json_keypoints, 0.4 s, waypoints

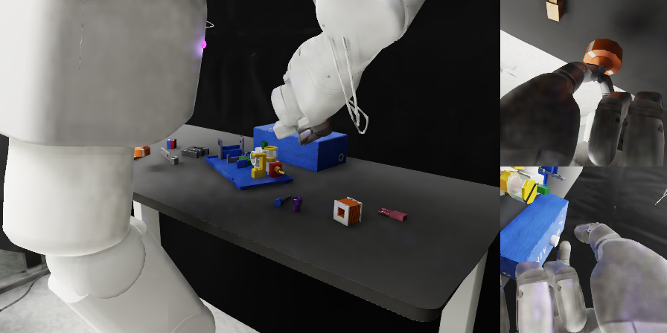R 391 -128 159, 22 90 -38, -83 38 40, 18, tips -39 -86 193, -36 -109 192, -19 -80 97, 0 -82 92, 20 -87 81. L 219 229 77, -23 8 -97, -33 -94 0, 6, tips -37 93 190, -37 105 191, -17 78 100, 1 80 93, 21 82 84. Camera -416 -699 347, 73 62 -30, 65 -76 0
{"right": {"points": [364.0, -235.4, 204.1, 406.7, -134.8, 151.2, 375.3, -120.5, 166.3], "thumb": [-39.2, -86.0, 193.0], "index": [-36.4, -108.6, 192.4], "middle": [-19.2, -79.9, 96.5], "ring": [0.2, -82.0, 92.4], "little": [20.0, -87.5, 80.9]}, "left": {"points": [246.3, 219.7, 193.7, 214.5, 216.8, 77.3, 223.2, 241.5, 77.3], "thumb": [-37.3, 92.6, 189.6], "index": [-36.7, 105.0, 190.9], "middle": [-16.6, 78.2, 100.3], "ring": [1.2, 79.6, 92.9], "little": [20.8, 82.4, 84.1]}}

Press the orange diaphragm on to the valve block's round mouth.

{"right": {"points": [434.6, -157.3, 298.2, 446.4, -50.5, 241.5, 407.8, -54.4, 239.4], "thumb": [-38.8, -86.9, 192.5], "index": [-36.0, -107.3, 191.9]}, "left": {"points": [246.3, 219.7, 193.5, 215.4, 220.0, 77.1, 222.1, 238.8, 77.1], "thumb": [-37.4, 92.5, 189.7], "ring": [1.2, 79.7, 92.9]}}
